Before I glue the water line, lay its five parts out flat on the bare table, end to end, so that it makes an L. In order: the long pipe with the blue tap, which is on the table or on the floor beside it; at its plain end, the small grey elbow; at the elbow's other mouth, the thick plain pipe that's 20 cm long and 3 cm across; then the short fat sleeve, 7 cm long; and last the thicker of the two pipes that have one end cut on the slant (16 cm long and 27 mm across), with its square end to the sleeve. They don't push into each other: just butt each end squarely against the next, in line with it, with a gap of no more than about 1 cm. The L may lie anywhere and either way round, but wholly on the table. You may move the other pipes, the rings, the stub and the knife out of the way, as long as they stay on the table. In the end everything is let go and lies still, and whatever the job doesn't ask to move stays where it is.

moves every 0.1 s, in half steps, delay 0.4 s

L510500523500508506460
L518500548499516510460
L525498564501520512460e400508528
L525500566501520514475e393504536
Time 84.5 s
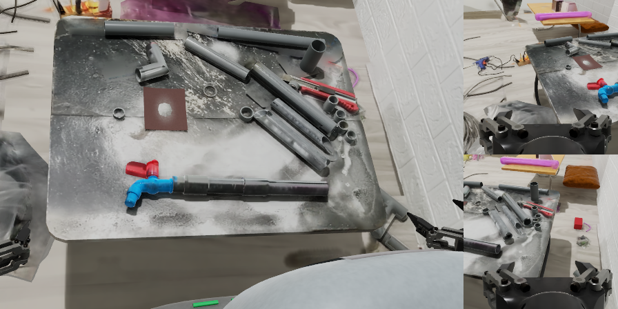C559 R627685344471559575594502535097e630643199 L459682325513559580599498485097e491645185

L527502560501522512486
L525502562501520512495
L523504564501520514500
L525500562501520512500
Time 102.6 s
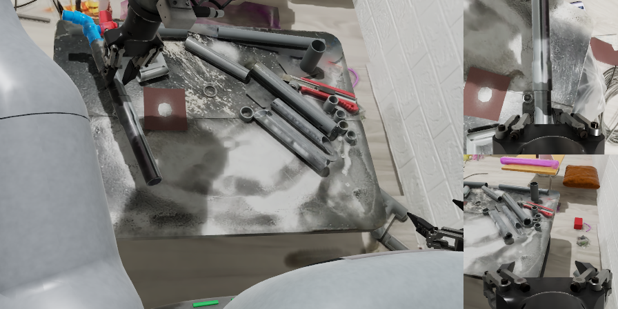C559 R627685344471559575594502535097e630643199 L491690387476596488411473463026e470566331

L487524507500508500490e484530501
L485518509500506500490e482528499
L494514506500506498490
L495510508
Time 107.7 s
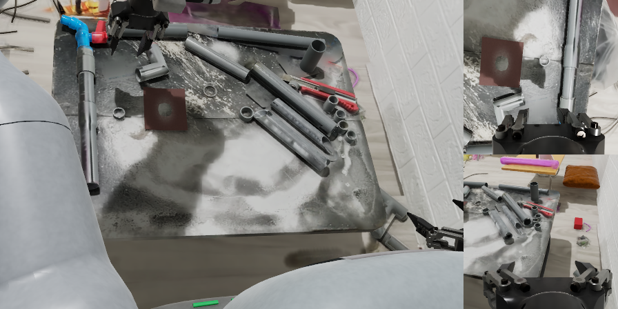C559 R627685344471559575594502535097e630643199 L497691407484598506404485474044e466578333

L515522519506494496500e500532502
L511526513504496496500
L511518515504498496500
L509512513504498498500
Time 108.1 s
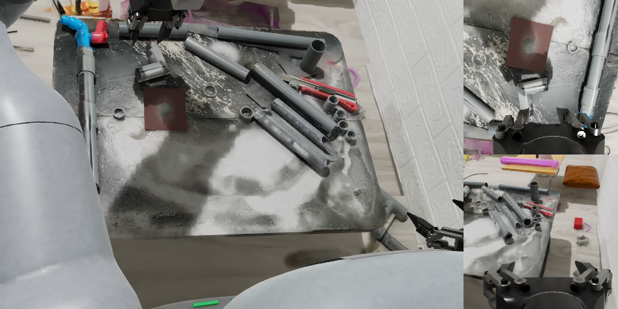C559 R627685344471559575594502535097e630643199 L506692416489598514406494467044e469582334

L507510509504498498500
L506510506
L504510506502498498500
L506508506e500520500
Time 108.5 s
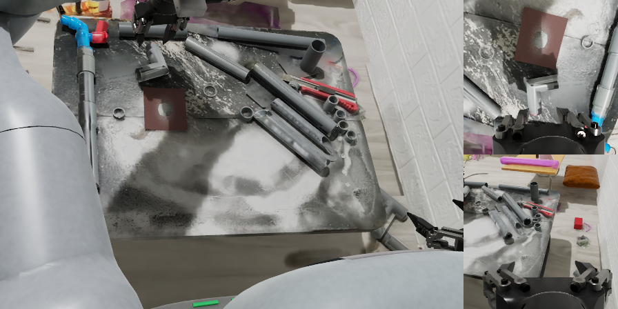C559 R627685344471559575594502535097e630643199 L507697418490598517407497465044e469586335

L506508506e498522500
L504508504502498498500
L498504504
hold
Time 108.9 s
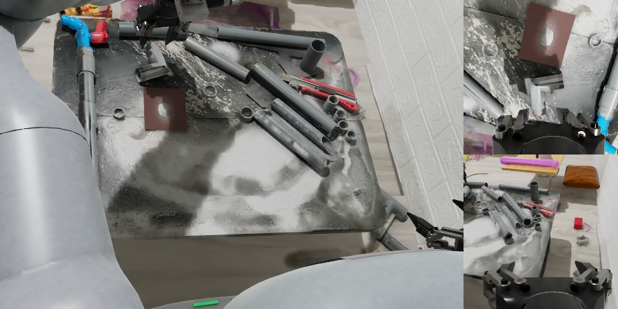C559 R627685344471559575594502535097e630643199 L509699419491598519407498464044e470588335

hold
hold
hold
hold
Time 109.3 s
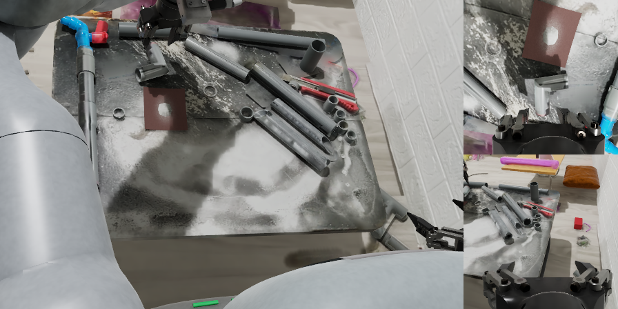C559 R627685344471559575594502535097e630643199 L510700420491598520407499463044e470590335

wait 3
L500516500
L502534502498498500500
L502538500
L504532500
L498522500e498524498
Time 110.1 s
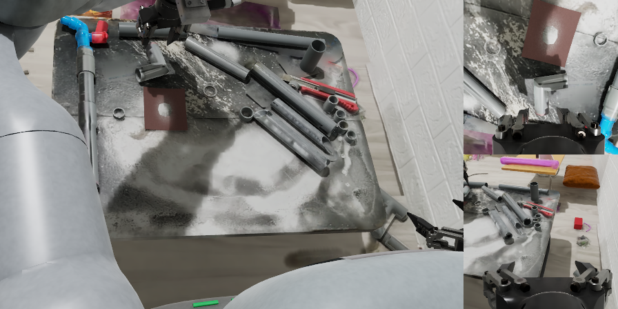C559 R627685344471559575594502535097e630643199 L510700420492598520407500463044e470591335

L500518500e496524498
L502508498500500498469
L500500500500500500469
L500498500500500500479
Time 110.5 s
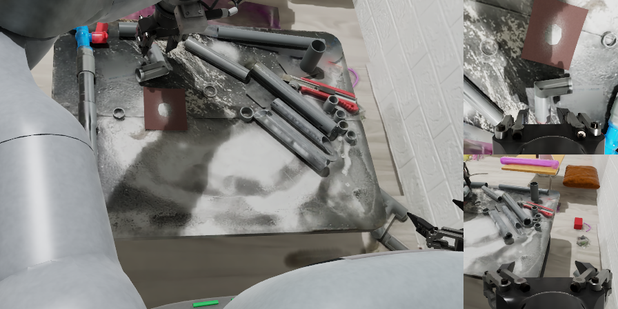C559 R627685344471559575594502535097e630643199 L510707420491598519408499462044e472595336

L502498502500500500489
L502498502500500500489
L502498500500500500489
L504472498
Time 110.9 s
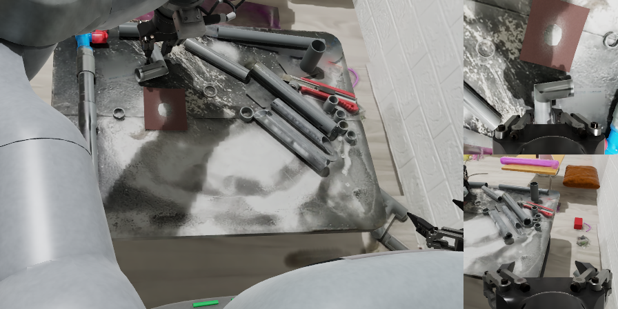C559 R627685344471559575594502535097e630643199 L509709420492598519408499462026e471598335

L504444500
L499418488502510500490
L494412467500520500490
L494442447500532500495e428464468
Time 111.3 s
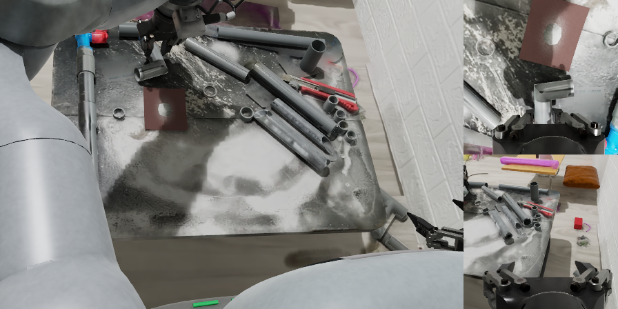C559 R627685344471559575594502535097e630643199 L510708420491598519408499462026e471597335

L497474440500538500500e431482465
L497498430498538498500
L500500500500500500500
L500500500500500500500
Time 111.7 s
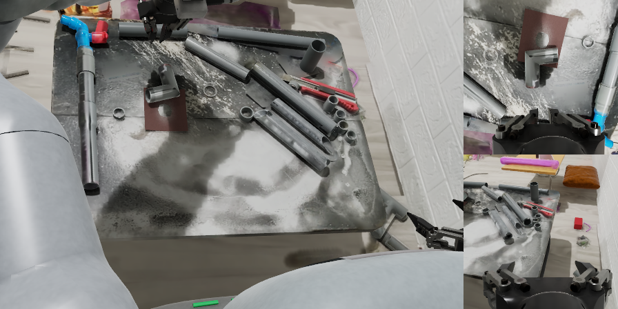C559 R627685344471559575594502535097e630643199 L509693416493598520404499471015e464588333

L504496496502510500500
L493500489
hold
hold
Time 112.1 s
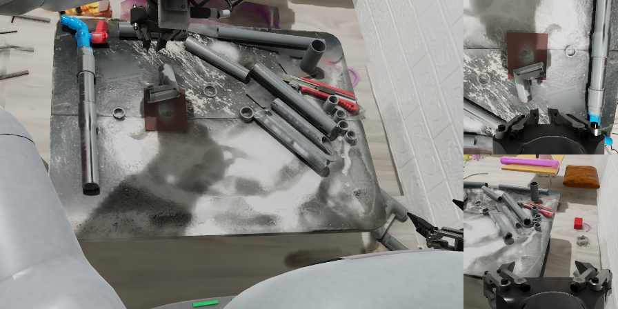C559 R627685344471559575594502535097e630643199 L509691409496598521401499486014e455586328

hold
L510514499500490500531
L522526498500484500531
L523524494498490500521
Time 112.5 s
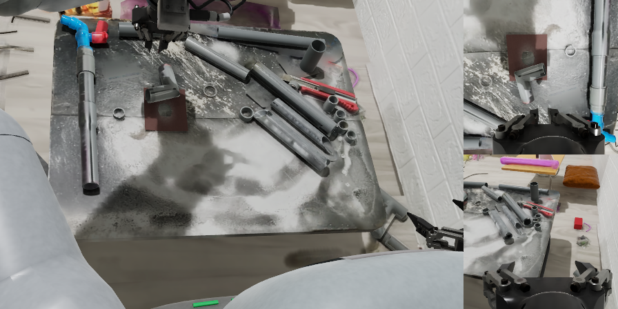C559 R627685344471559575594502535097e630643199 L509691409497598521401500489014e455586328

L514518497498490500505
L512516503500488500500
L518518499500490498500
L514514497500492498500
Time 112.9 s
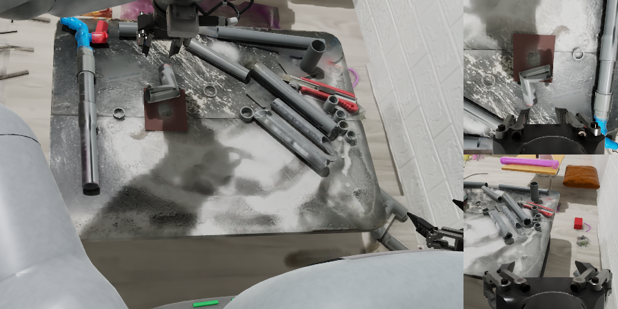C559 R627685344471559575594502535097e630643199 L511694408496598521402499482042e457587329

L508512499498492500500
L510510499498494500500
L510508501500494500500
L506510500500494500500
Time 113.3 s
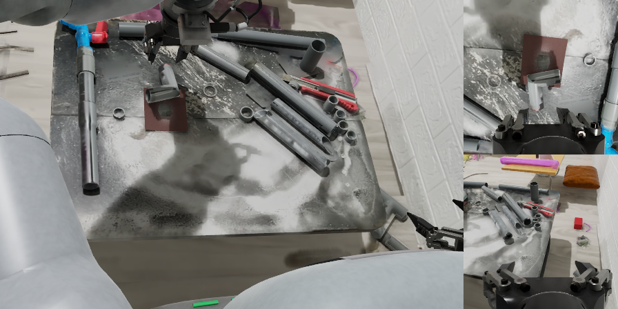C559 R627685344471559575594502535097e630643199 L514697408495598521403500476044e460590331

L508510499500494500500
L506508498
L506504498
hold
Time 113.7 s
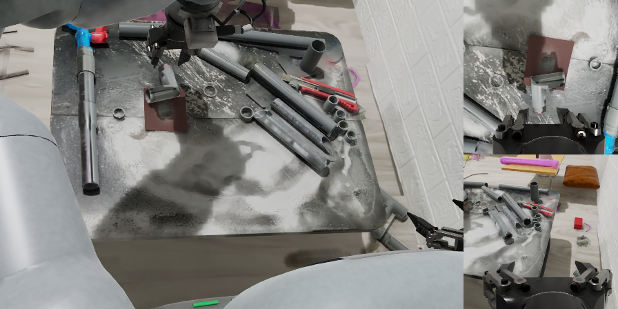C559 R627685344471559575594502535097e630643199 L516699408494598520404500471044e462591332

hold
hold
L500516500
L500534500
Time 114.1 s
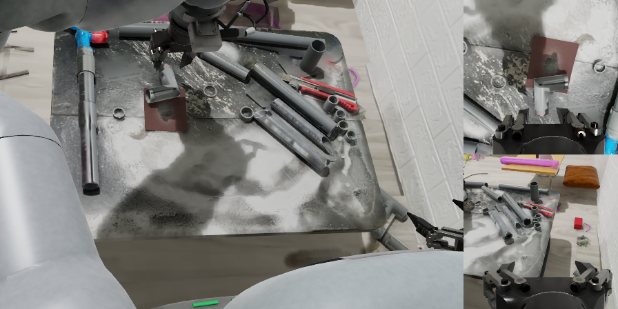C559 R627685344471559575594502535097e630643199 L516700408493598520405499470044e463592332

L498538500
L498532500
L498522502
L498518500
L498510502500500500470e498516498
L498504502500500500470e498514498
